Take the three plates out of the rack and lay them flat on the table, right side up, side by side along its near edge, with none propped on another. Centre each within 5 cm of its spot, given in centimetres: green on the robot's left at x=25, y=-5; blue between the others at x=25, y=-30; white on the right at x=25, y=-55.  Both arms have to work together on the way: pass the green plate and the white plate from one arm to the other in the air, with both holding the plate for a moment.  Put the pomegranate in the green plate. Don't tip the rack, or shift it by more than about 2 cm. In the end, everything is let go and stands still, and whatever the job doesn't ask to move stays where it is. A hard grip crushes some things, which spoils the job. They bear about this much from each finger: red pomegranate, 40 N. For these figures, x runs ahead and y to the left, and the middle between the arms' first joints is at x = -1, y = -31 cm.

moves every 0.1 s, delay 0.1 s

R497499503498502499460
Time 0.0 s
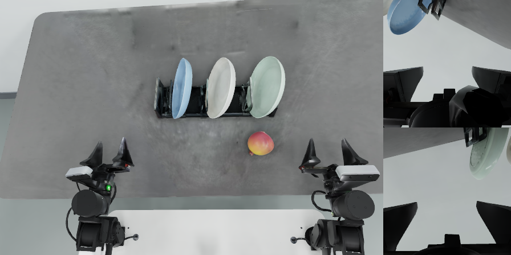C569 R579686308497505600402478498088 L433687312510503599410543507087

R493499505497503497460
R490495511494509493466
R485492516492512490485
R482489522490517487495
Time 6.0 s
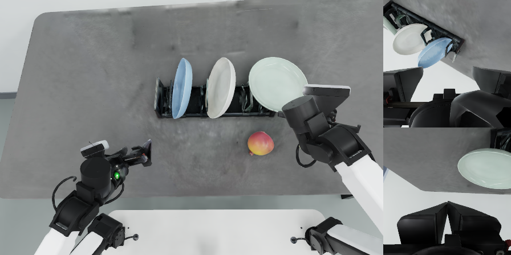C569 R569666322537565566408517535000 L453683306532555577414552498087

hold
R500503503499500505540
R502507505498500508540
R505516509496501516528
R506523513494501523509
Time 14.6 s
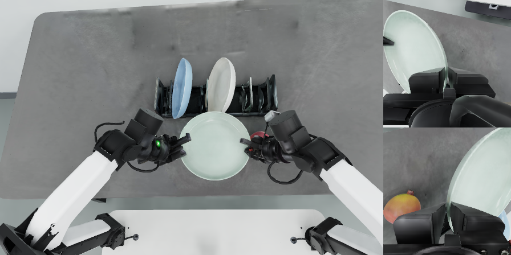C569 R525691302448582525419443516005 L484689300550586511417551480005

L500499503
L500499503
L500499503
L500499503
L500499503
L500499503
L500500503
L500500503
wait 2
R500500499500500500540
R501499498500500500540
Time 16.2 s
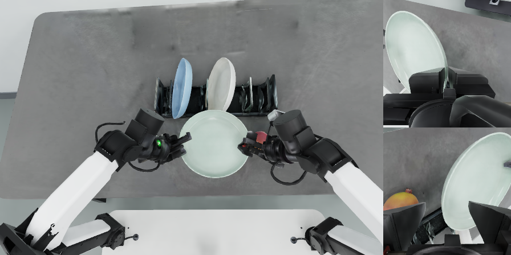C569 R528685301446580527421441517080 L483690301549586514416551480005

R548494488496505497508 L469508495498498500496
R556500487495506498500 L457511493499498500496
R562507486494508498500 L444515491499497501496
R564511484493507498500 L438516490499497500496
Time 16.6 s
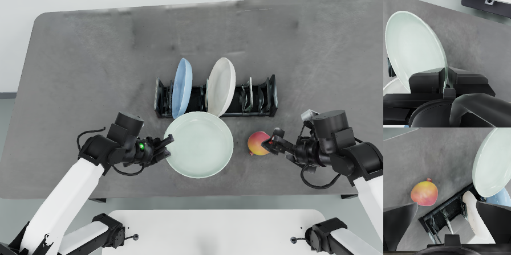C569 R548682299449581530424442528087 L467694301547586517418550473005

R564512483492507499500 L435517489499498500496
R562511482493506500500 L436517488499499500496
R554509484494504500500 L441519490499500499496
R547506486495503500500 L445521492500501499496
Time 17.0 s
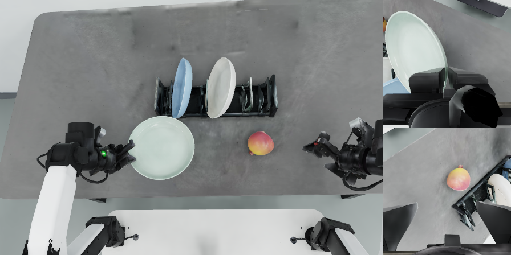C569 R573685294454583530429445543087 L439701299543588519419547464005

R532504489497501500500 L456527498501502498496
R520503490498500501500 L464532504501502498496
R508502492 L476535510502502497496
R501501495 L483536514502502498496
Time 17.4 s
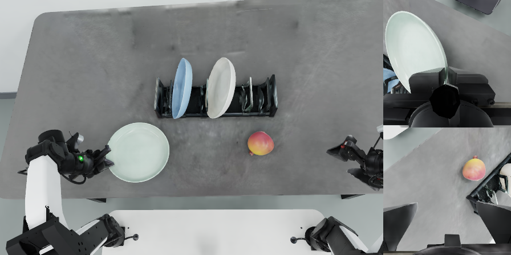C569 R583686292454584530430445546087 L423714301543588518420547463005

R498501496 L492529511502502498496
R498501496 L496521508502502498496
R498501496 L500512503
R498501496 L500509500
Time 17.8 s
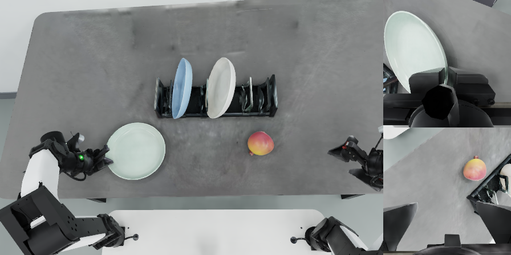C569 R583686292454584530430445546087 L421723304545587520420549465005

R498501496 L500505497
R498501496 L500503496
R499501497 L500502496
R499501498 L500502495
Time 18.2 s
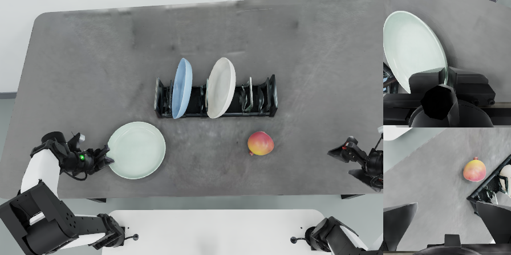C569 R583686292454584530430445546087 L421724305546586521420550466005

L500502495
L500502496
L500502496
L500502495
L500502495
L500502496
L500502495
L500502495
L500502496
L500502496
L500502495
L500502495
L500502496
L500502496
L500502495
L500502495
L500502496
L500502495
L500502495
L500502495
L500502496
L501501496498500500540
L501501496498500500540
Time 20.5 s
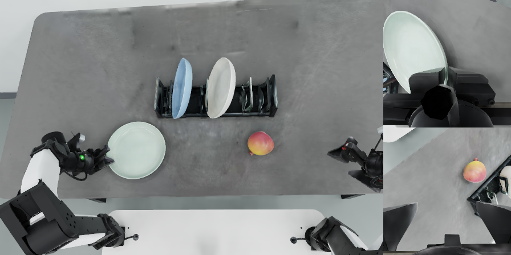C569 R583686291454584529430445546087 L420724305544587520419548466015

R499499500 L503494497499500499540
R499499500500501501500 L503489498499500498540
L502481496499501499540
L504473495499502499524
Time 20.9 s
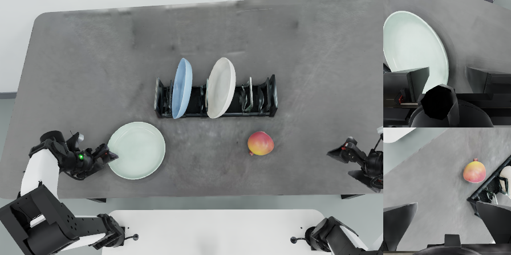C569 R583686291453584529430445546087 L420722305544588520419548466072

L516469495501507500508
L529470496503512501500
L549476499505518503500
L562481502507521505500
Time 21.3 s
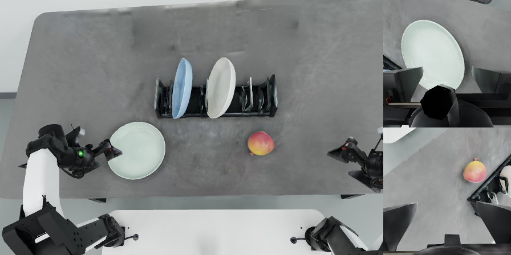C569 R583686291453584529431445547087 L427711305543588519414546478087

L569483504508523505500
L569485505508522506500
L569485507509522507500
L568485509509522507500
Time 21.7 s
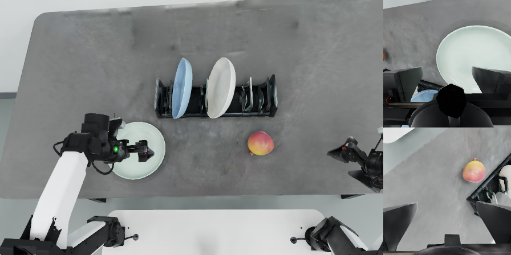C569 R583686291453583529431445547087 L456704306541590516409538518087

L568487509509521507500
L568489508509521507500
L568493508509521507500
L569498508509521506500
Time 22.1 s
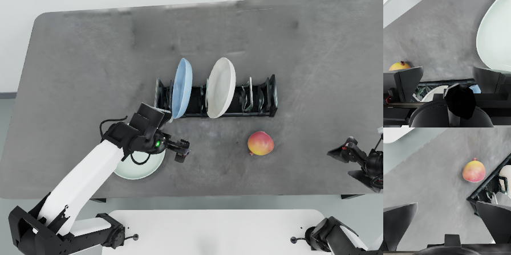C569 R583686291453583529431445547087 L484700309537592515417526549087

L569503507508521506500
L569505507508521507500
L569506508509521507500
L568508507508521507500
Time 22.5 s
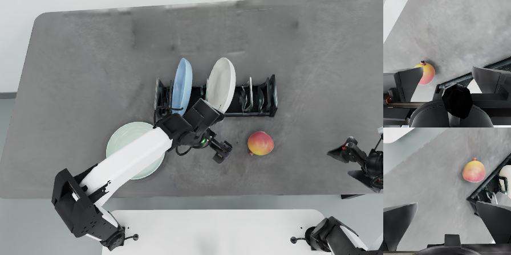C569 R583686291453583529431445547087 L509701312535593515430515570087

L559508505507519507500
L551508504506517506500
L534506502504512505500
L521506500502509504500
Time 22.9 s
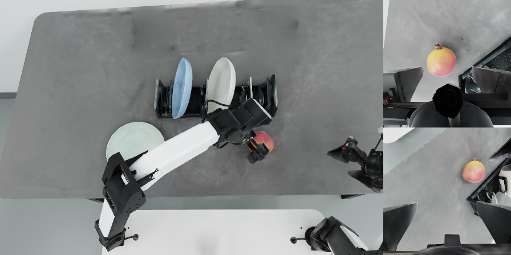C569 R583686291453583529431445547087 L534704314533593517449502586087

L509504499500505503500
L502504500499502502500
L498503498
L499503498
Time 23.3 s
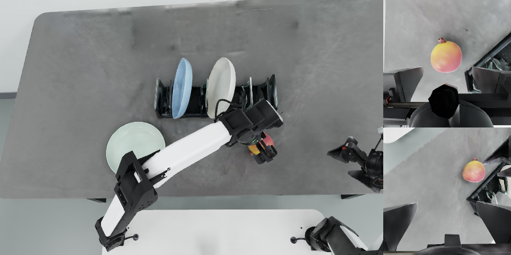C569 R583686291453583529431445547087 L537704314532593517452501588087

L499503498
L499503498
L499503498
L499503498
L499503498
L499502499
L500502499
hold
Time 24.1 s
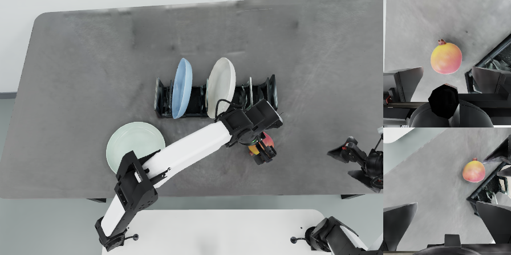C569 R583686291453583529431445547087 L536704314531594516453501588087

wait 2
L502505501
L503509502
L507518503
L509525504
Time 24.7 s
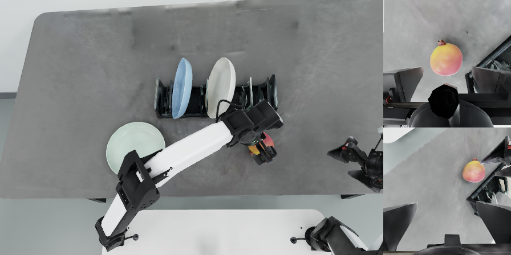C569 R583686291453583529431445547087 L537707314531594516453501588087

L511529505
L512529506
L509521505
L506515503
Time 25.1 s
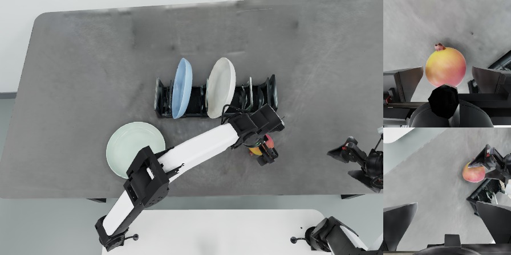C569 R583686291453583529431445547087 L540717316530594515453501588087

L504506501
L502503501
hold
hold
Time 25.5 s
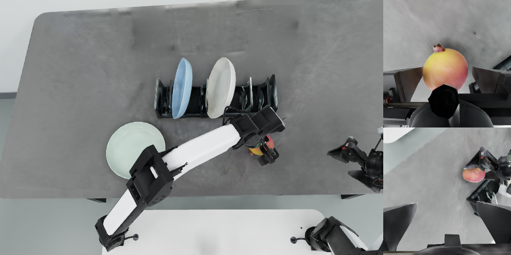C569 R583686291453583529431445547087 L541720317531594516453501588087

L500501500500499500493
L500501500500499500493
L500501500500500500486
L500501500500500500486
L500501500500499501486
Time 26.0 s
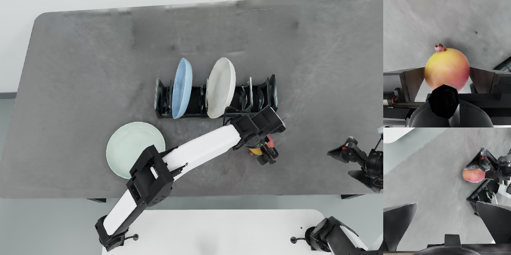C569 R583686291453583529431445547087 L542720316531594516453501588076

L500501500500499500486
L500501500500499500486
L500501500500500500486
L500501500500500500493
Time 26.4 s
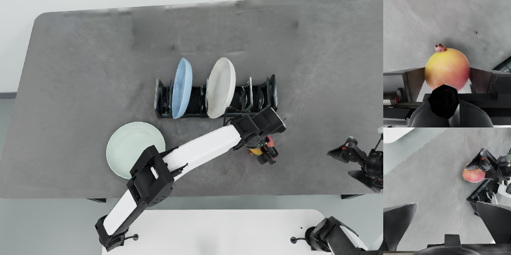C569 R583686291453583529431445547087 L542720316531594516453501588071

L500501500500500500493
L498495500500499500493
L497490500
L493477500
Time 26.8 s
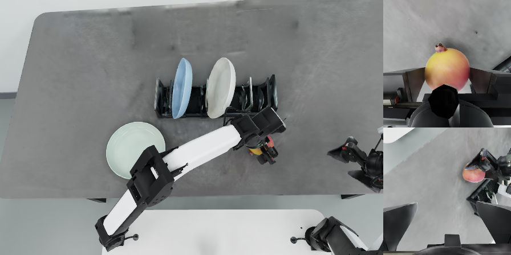C569 R583686291453583529431445547087 L542720316531594516453501588071

L490464500
L482456502501496498490
L473456502502494498490
L456471500501489499490
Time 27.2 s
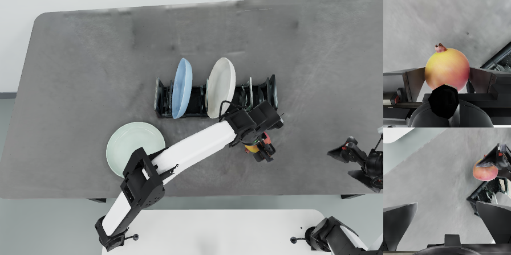C569 R583686291453583529431445547087 L535707316529594516451500587071

L445483500501485499490
L438490502501481498490
L438491504502480497490
L437492504503480497490
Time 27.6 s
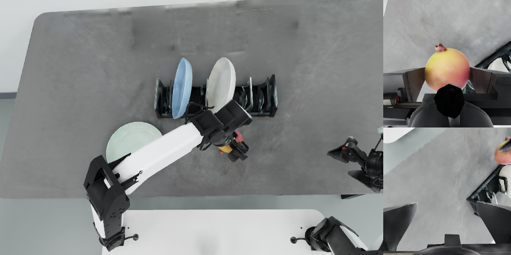C569 R583686291453583529431445547087 L513704315524595520436500577071

L437493503503480497490
L436493502503480498490
L436493503503480498490
L435494502503480498490
